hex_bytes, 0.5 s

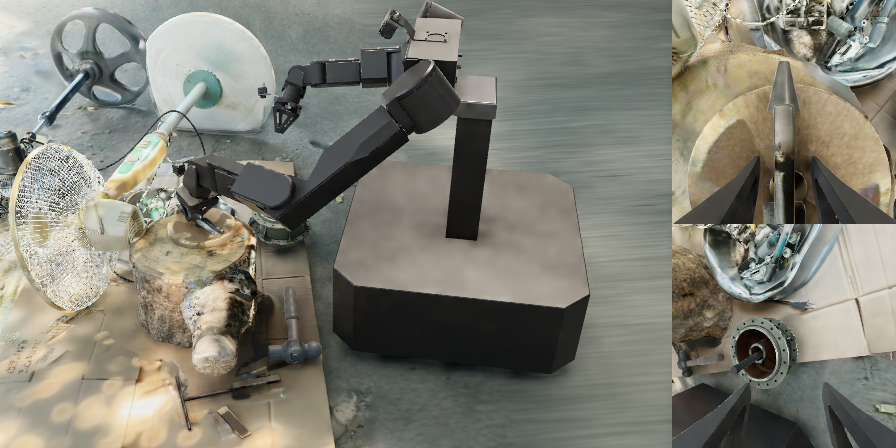R -171 1082 2093, -34 84 -42, 14 49 86, 54. L -369 1108 1662, -26 94 22, 71 4 70, 39. Base. Camera 1386, 0 56 83, 100 0 0

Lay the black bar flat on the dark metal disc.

8008008008008008007226C174B4E88888256B2A9F8008007FD
